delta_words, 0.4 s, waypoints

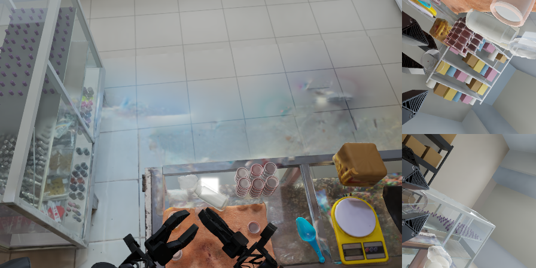R 26 1092 300, -70 0 71, 38 84 38, 35. L -18 1086 278, 73 -1 69, -37 -84 38, 68. Camera 1258, 1 88 48, 100 -1 0

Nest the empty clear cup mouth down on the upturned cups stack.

R right 0 tipaway 0 close 2 L left 10 up 6 near 4 ccw 1 open 1
